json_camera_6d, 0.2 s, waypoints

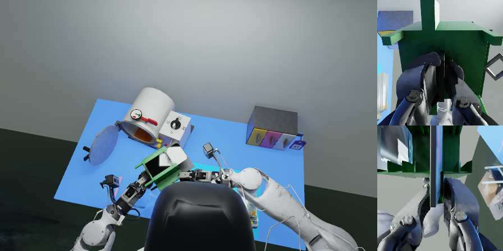R -27 185 948, -99 -7 15, 11 41 90, 14. L -152 189 948, 62 -74 27, -10 -41 -90, 5. Camera 1167, 1 -48 -87
{"right": {"position": [-0.027, 0.185, 0.948], "rotation": [0.128, -0.908, 0.399, 0.111, 0.413, 0.904], "gripper": 0.014}, "left": {"position": [-0.152, 0.189, 0.948], "rotation": [-0.779, -0.531, 0.333, -0.104, -0.415, -0.904], "gripper": 0.005}}

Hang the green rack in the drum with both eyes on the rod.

{"right": {"position": [-0.028, 0.186, 0.948], "rotation": [0.131, -0.906, 0.403, 0.112, 0.417, 0.902], "gripper": 0.032}, "left": {"position": [-0.152, 0.190, 0.948], "rotation": [-0.774, -0.535, 0.339, -0.106, -0.418, -0.902], "gripper": 0.000}}
